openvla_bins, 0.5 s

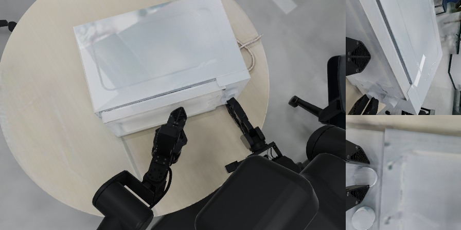R 187 -39 1029, -48 -85 22, -6 -22 -97, 37. L 21 -7 908, 28 -70 65, 95 30 -8, 0. Camera 1097, 0 -23 -97

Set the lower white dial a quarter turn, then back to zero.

127 129 130 107 56 144 0 128 128 128 128 128 128 0
